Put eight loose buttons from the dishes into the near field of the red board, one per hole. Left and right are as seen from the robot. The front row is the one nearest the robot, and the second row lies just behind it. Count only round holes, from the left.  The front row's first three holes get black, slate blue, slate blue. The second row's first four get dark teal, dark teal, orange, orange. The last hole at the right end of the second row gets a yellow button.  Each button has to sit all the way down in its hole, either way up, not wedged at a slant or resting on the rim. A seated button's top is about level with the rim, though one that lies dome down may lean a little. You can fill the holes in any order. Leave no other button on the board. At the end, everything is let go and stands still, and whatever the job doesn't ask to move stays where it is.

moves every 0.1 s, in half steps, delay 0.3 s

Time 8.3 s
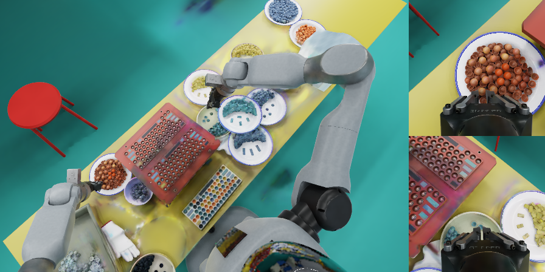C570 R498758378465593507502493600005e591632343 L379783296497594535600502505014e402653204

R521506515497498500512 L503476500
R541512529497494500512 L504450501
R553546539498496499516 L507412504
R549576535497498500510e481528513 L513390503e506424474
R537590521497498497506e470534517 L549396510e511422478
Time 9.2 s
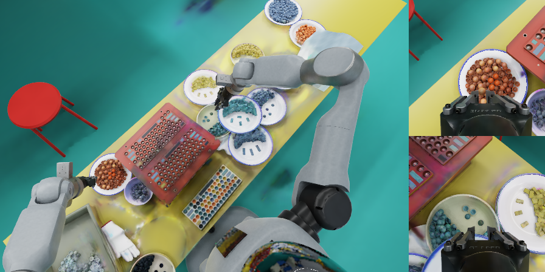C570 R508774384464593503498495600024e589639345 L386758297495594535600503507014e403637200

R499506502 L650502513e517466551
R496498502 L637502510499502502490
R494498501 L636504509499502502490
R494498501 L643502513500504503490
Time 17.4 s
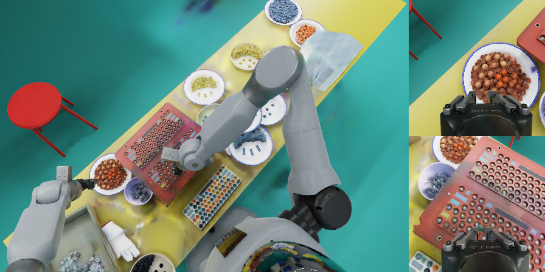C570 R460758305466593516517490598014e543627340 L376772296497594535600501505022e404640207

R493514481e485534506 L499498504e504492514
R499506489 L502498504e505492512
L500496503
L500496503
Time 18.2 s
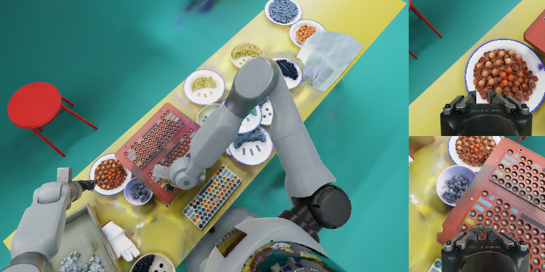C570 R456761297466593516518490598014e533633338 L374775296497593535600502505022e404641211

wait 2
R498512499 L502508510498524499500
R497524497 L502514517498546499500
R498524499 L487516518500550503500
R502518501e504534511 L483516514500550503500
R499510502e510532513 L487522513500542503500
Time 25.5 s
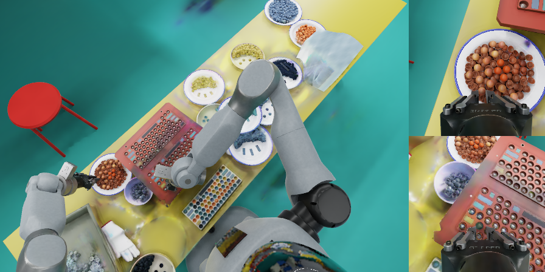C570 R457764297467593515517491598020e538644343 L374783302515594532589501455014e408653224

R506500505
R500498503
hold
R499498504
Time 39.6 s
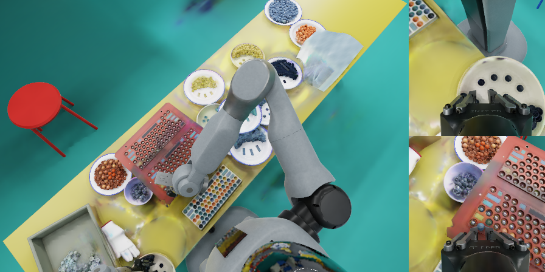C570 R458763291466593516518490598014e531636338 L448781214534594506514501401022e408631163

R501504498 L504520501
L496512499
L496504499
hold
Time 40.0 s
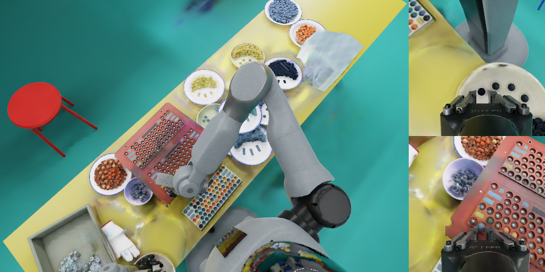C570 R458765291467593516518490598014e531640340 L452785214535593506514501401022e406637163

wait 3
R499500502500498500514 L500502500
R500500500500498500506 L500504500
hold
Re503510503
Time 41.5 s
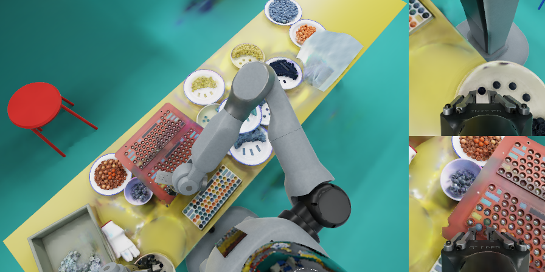C570 R458765293467593516517489598020e533642341 L451787214535594506514501401022e406639162

R502498504
R503498513
R502500510e516512508 Le504506485
R503504503e511518506 Le504508485
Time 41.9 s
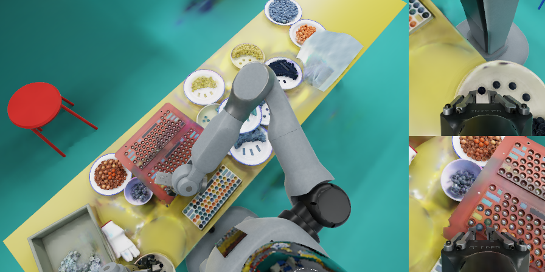C570 R458765292467593516518489598020e534644341 L451787214535594506514501401022e406639162

R501506498
R500506500
R500504500
hold
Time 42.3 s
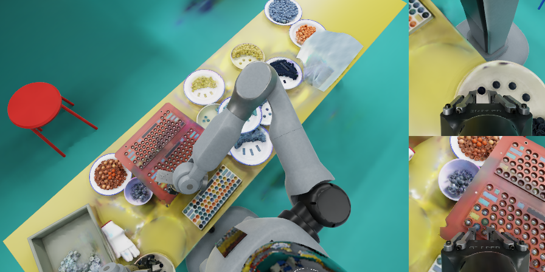C570 R458765294467593516518489598020e536645342 L451787214535594506514501401022e406640160

hold
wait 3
R508478506 L500498500502500501485
R514454512500504500500 L500498500502500501485
R549458541500512503500 L504498501500500500489
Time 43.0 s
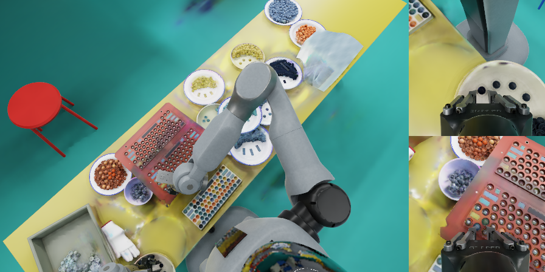C570 R458765294467593516518489598020e537645343 L451787214535594506514501401022e406641160

R581474562499514502500 L503498500500500500494
R608494580498518499500 L502498501500500500494
R608496580499518502500 L500500500500500500494
R614500579497520500500
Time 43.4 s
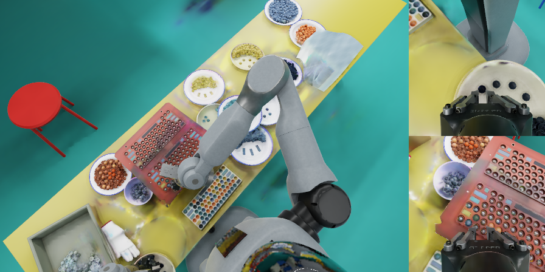C570 R465759300467593518523490597020e546642345 L451787214534594506514501401014e406641160

R614500579496520499500
R611500582497520500500
R610500581497520500500
R608500580497520500500
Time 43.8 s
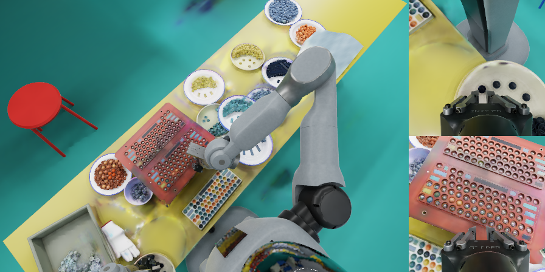C570 R489758319470593521537491592020e581641346 L451787214534594506514501401014e406640160

R605498580499520502500 Le502506491
R593500570499518502500 Le503506490
R578500562499518502500e604546425
R560498550499514502500e574542439
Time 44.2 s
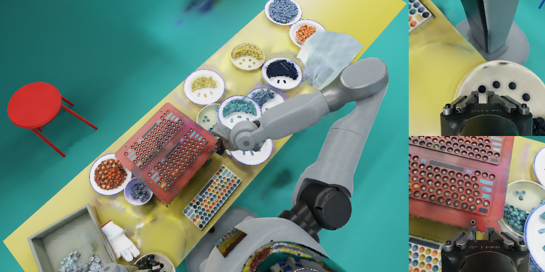C570 R512758336473593524548492587020e612646336 L451787214534594506514501401014e406641159

R545498540499510502500
R537498534499508502500
R540496536500508500500
R549496544502510501500e477370496
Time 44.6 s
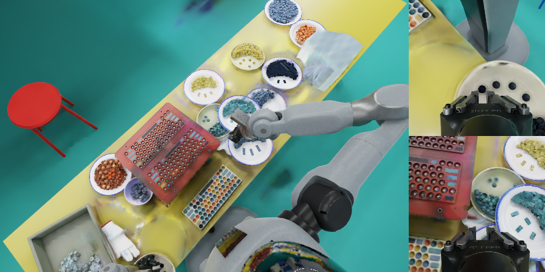C570 R525759346475593526557493582020e629650324 L451787214534594506514501401014e406641159

R559496551503510500500e465362495
R567498551502508494500
R561500546501510496500
R565498554501512498504e476430485
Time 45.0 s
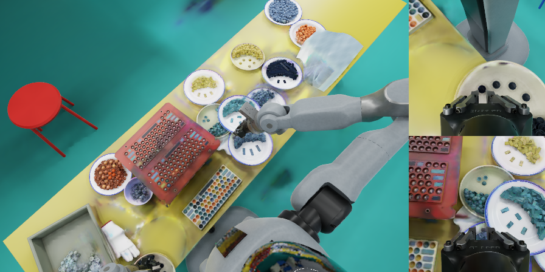C570 R533758353474593526561495579020e629637321 L451787214534594506514501401014e406641159

R572500557500512500500e475432487
R596500575500516497500
R610500587500518497500
R612508591501520498500
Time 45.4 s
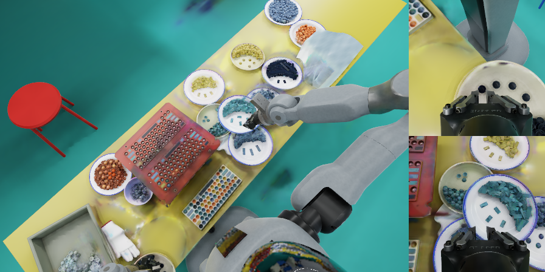C570 R543758361476593527566495575022e625623319 L451787214534594506514501401014e406641158

R607520587501520498500
R589548569501514498500
R569570555501510498500
R548578533497508500500
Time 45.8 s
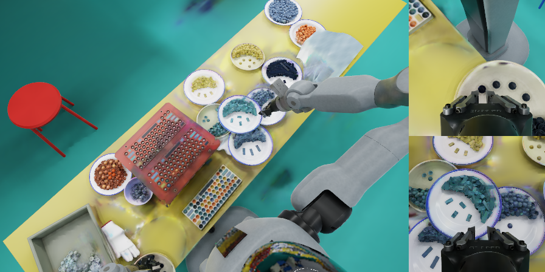C570 R566760378480593529576496565023e624619317 L451787214534594506514501401014e406641158

R538572529500508500500
R526554522
R518540515
R508518512
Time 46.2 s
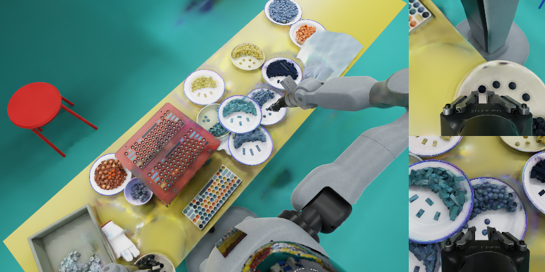C570 R576773386482593531579495561023e626628320 L451787214534594506514501401014e406641158

R503506503
hold
hold
hold
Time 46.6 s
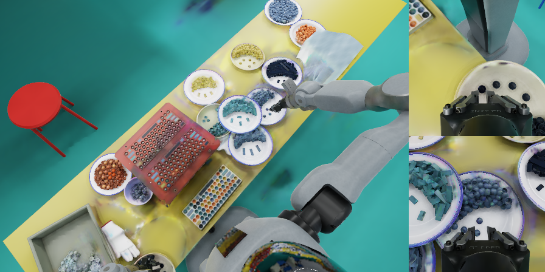C570 R579780389482593531580495559023e629636322 L451787214534594506514501401014e407641158

R490512509 L500474503
R482526519499502502500 L501448506
R483532520 L509424536501488498490
R490530515 L513412560501474498490e525492448
R495524509 L510422591503458500490e513508469
R499520504 L512434617504446498490
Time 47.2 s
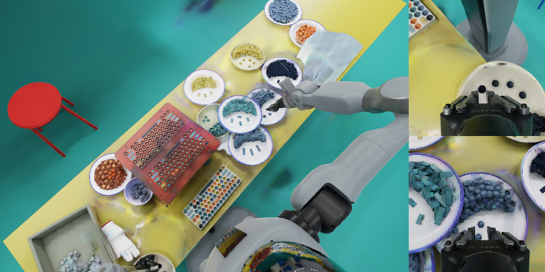C570 R577783391482593531580496559023e630642322 L450780215534594506517500401014e409639154

R500510503 L508444616504446501490
R502504501 L507450604502450501490
L511462590500454500490
L506474583502456501490
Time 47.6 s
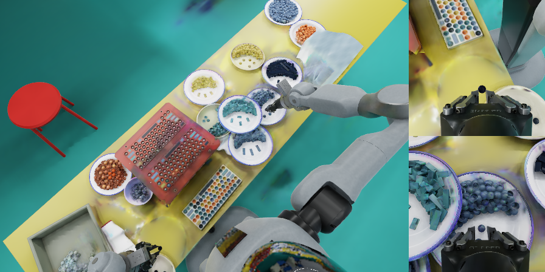C570 R576787392482593531581496559023e632649321 L451765234530594518550501413014e410639151

L508484572502460501490
L507490566502462501490e484484570
L508494559500466500490e487478575
Re493492505 L504496555500468503490
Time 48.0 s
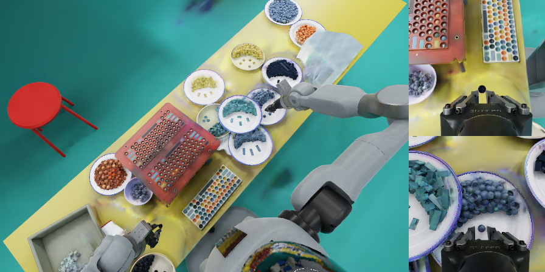C570 R576788392482593531581496559023e632650321 L452758252521594528578501437014e406638161

Re492492506 L501500555500466503490
L505502556500464500490
L503502562500462500490e500474594
L500502565502460501490e507464604
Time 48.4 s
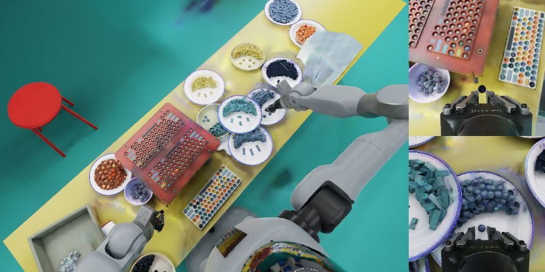C570 R576788392482593531581496559023e632650321 L453757264511594533593501464014e403636178

L495508569502462504490
L499514570500464503490
L501516555500476500490
L499516541502488501490
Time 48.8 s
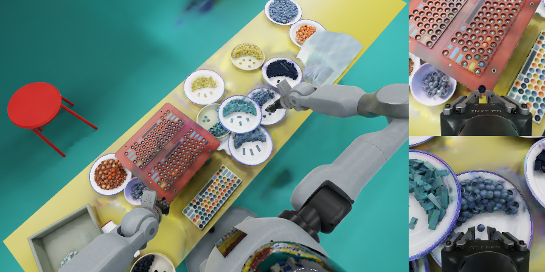C570 R576788392482593531581496559023e632649322 L454757275503594535599501489014e403634193

L496510520502494501490e508496530
L501502508e506490515
hold
hold
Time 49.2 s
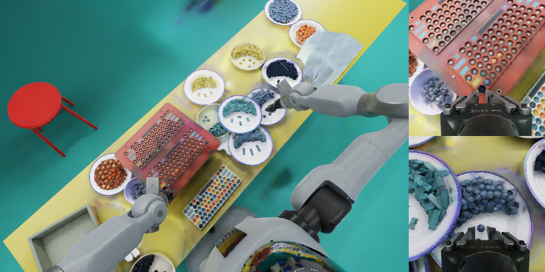C570 R576788393482593531581496559023e632649322 L455760285497594535600501505014e404636206

hold
R501500498 L497510497
R503500497 L495520496
R503502497498500499485 L499522494
R501504496498500499485 L500516497
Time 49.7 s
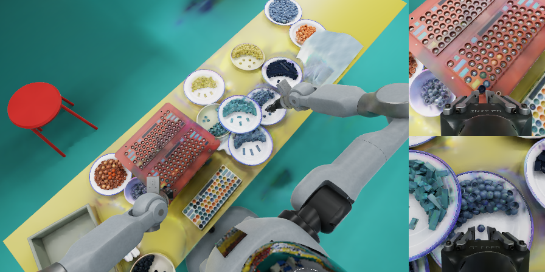C570 R576788393482593531581496559023e632649322 L455761285497593536600501505014e405635207

R498502499500500500490 L501508498
hold
hold
hold
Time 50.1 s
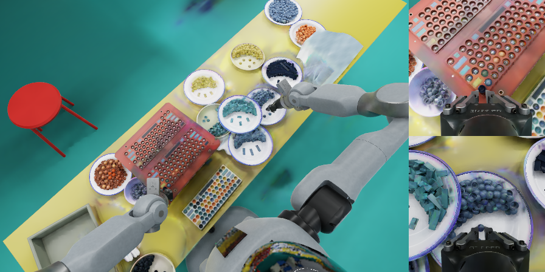C570 R576787392482593531581496559012e631649322 L454764285497593535600501505014e405637208

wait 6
R501502498500500500514
R501502498500500500514
R503502497500500500511
hold
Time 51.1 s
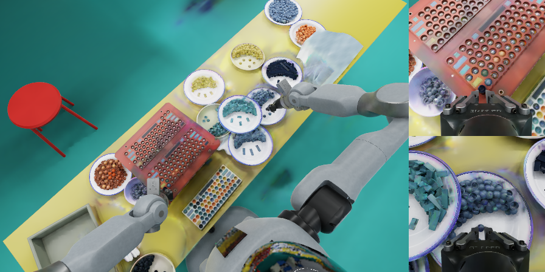C570 R576787393482593531581496559013e632649322 L454764285497593535600501505014e405637208

hold
hold
hold
hold
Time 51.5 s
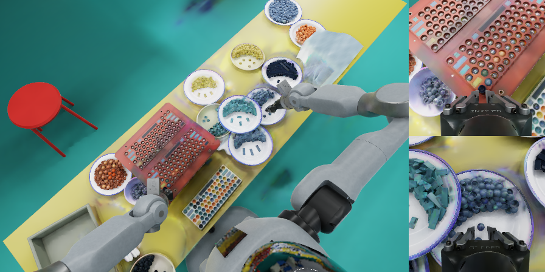C570 R576788392482593531581496559025e631648322 L454764285497593535600501505014e405637208

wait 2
R501474498 L502500501
R501448496 L503498500
R510454488
R520476473
R516496474
R506498492
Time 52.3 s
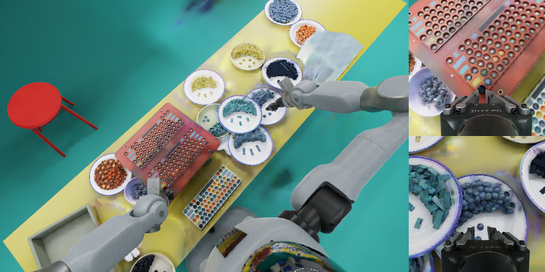C570 R577782392482593532581496558025e629640323 L455764284497594535600501505014e405637208

hold
hold
hold
hold
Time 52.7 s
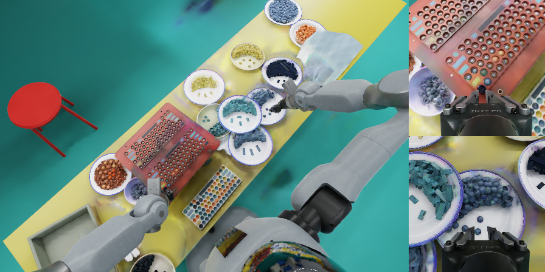C570 R579780388482593531581496559025e627635323 L455764284497594535600501505014e405637208

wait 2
R491514514 L499500502
R483528527 L497500500
R485536521
R493534512
R499520504
R499508502
hold
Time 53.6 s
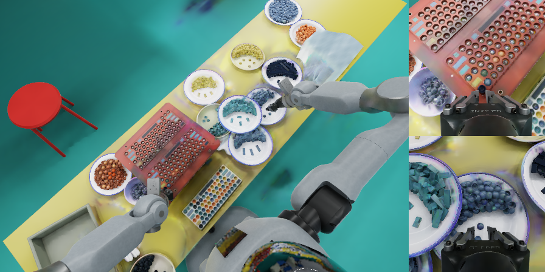C570 R577785392482593531581496559025e630643323 L455764285497593535600501505014e405637208

hold
hold
hold
hold
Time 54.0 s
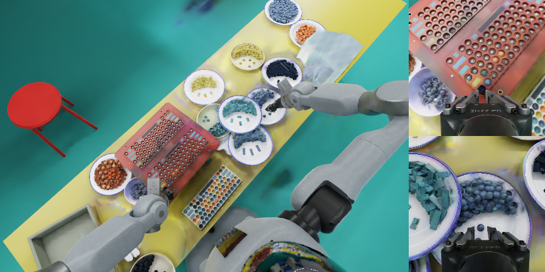C570 R576787392482593531581496559025e631647322 L455764285497593535600501505014e405637208

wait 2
R503502500
R501504498
R500506500
R500506500
R500504500
R500504500
R500506500
R500506500
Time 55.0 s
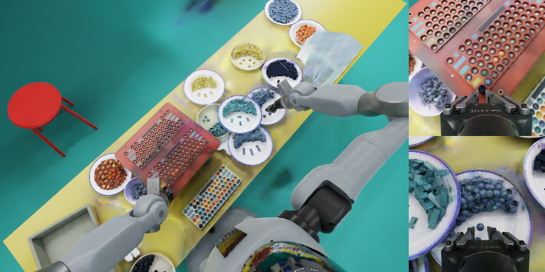C570 R577788392482593531581496559025e631648322 L454764285497593535600501505014e405637208

R500500500
R500500500
hold
hold
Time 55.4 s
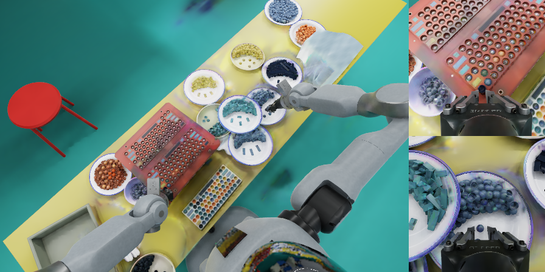C570 R576788393482593532581496559025e632649322 L454764285497593535600501505014e405637208

hold
R500500497 L500500500500500500514
R498500496 L500500500500500500507
R498500496500500500483
R498500496500500500483
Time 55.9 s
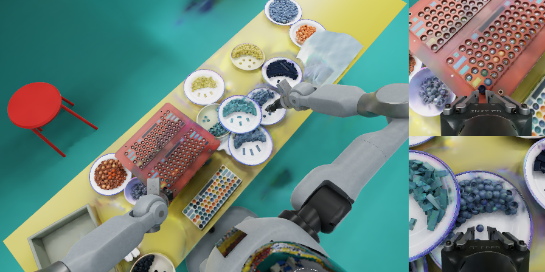C570 R576788393482593531581496559025e632649322 L454764285497593535600501505014e405637208

R500500497500500500489
R500500497500500500494
R500500497500500500494
R498500499500500500494
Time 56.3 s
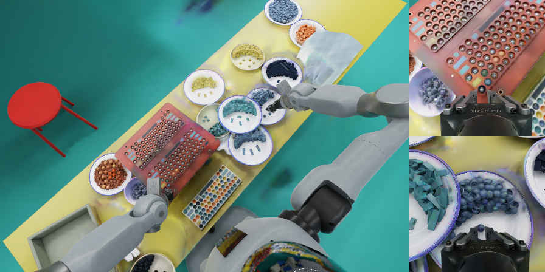C570 R576788393482593532581496559015e632649322 L454764285497593535600501505020e405637208

L505498509498502493500
L509494518499504486500
L497494519501502490500
L494498508
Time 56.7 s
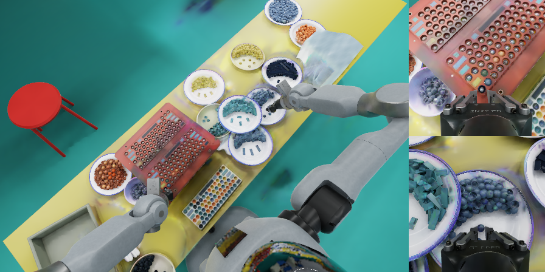C570 R576788392482593532581496559015e631649322 L455764284498594535600500504020e405637208

L500502503e505486512
L502504501e507484516
L500506500
Re493492505 L500506500
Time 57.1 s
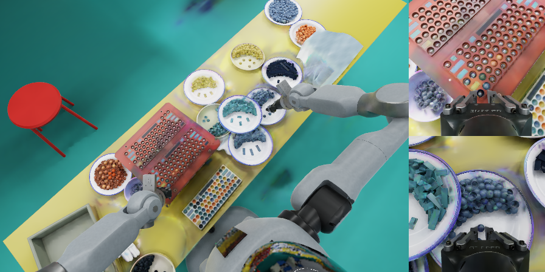C570 R576788392482593532581496559015e631649322 L455764287504594534600495503020e404637207

Re493490505 L504504501
L506504499
L504502498
L505502497
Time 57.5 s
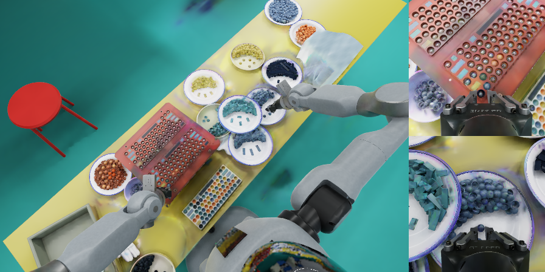C570 R576788392482593532581496559015e631648322 L455765287504594535600495503020e405635209

L504502498e505492509
L504502498e505492509
L503502497
L503502497
L503502497
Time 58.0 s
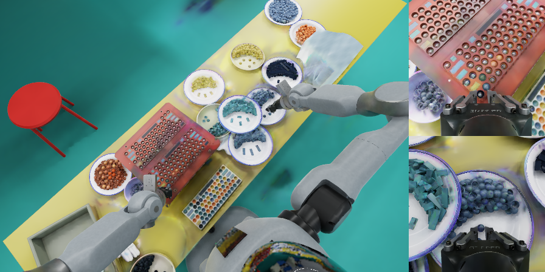C570 R576788392482593532581496559015e631648323 L455765287504594535600495503020e405635209

L503502497
L503502497
L503502497
R497474497 L499476494
R492448494 L498450493
R486406491501496498490 L466438469502500501500
R482384485501494498490 L435440441502500504500
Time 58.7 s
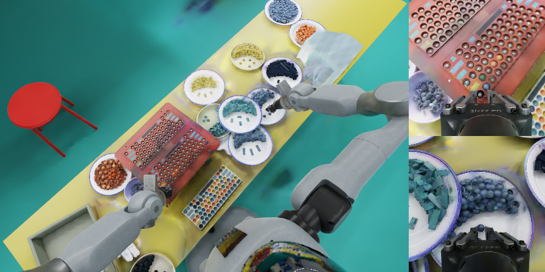C570 R576788392482593531581496558015e630645323 L455764287504594534600495503020e406634208

R466380472503490497490 L414458416499498504500
R449390455501488498490 L410468412500498503500
R418434429500484500490 L407476409500496503500e519500349
R400474414501480498490 L408476413500496503500e532510355
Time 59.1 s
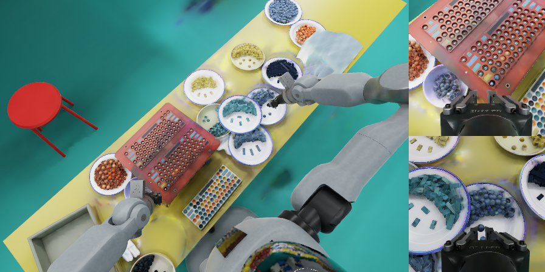C570 R573769390482593531580496560015e622625323 L445753278502594535600497503020e406628191

R389498399500478500490 L419478422
R388500404500478500490 L427480434500498503500
R386502402500478500490 L440482450499498504505e537464453
R387502401500478500490 L452488460500496503505e530470467
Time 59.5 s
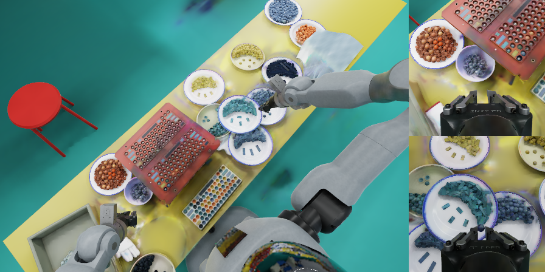C570 R554757374479593530571494570015e618615320 L424747258499594534600499504020e410627160

R387502401500478500490 L474492481
R387500401499478502490 L491498495
R389500402499478502490 L500498503e508456528
R392502405502478501490 Le509442539
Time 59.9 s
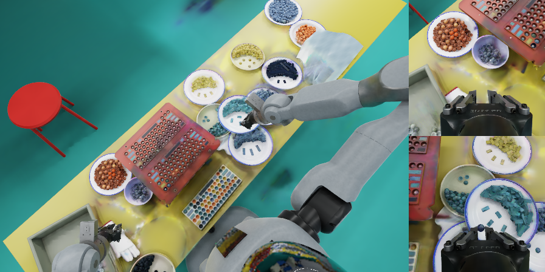C570 R535758358477593528562492578015e615619325 L415745250497594534600502505022e416623151

R392502405503476500490
R394502402501476498490
R392502405501476498490 Le514450540
R393502406501476498490e358514527 Le516434552
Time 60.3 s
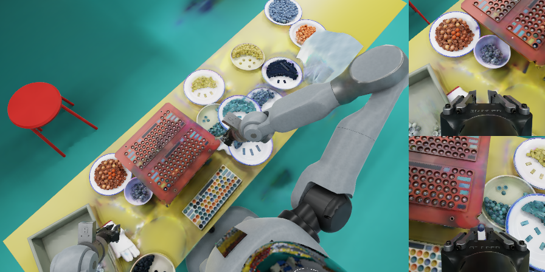C570 R512758339472593525551492586015e600624335 L415745250497594534600501506023e418616154

R391502409503478500490e361522517 L497500497
R390500411503478500490
R393500413503478500490 Le512462536
R395498420503480503490 Le515456541
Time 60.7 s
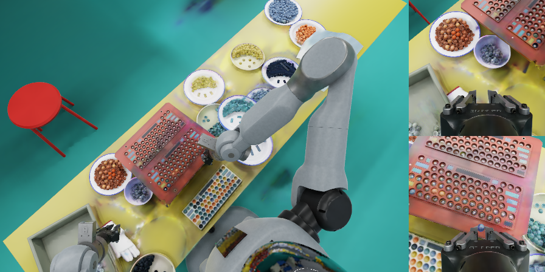C570 R488759318470593521535491593015e568624342 L414745250496594534600502506023e419611159

R413504433503484503490
R428510445503486500490
R450514463503492500490e450536495
R463514479502494501490e472542503 Le509478523
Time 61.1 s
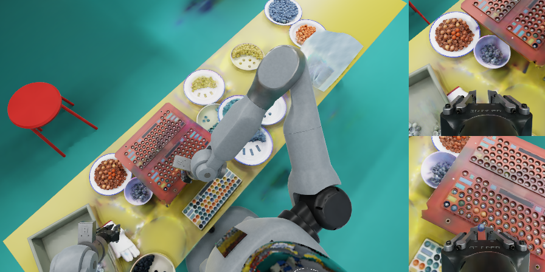C570 R471759302467593518523490597015e545627341 L414745250496594534600502506023e420607162

R483510489 Le507480519
R491502498
R494498501
R496498502
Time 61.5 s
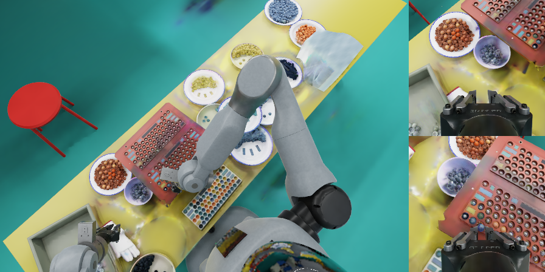C570 R462762295467593516518489598015e535632339 L414745250497594535600502506023e421606164

R496498502
R496498502
hold
hold
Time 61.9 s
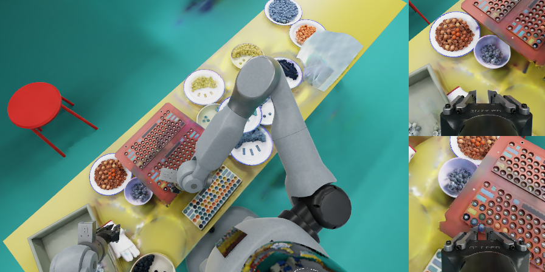C570 R461762295467593516517489598015e534633339 L414745250496594535600502506023e421605165

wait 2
R500508503
R499518504
R503520503
R503516500e505528509
R501508498e508524509
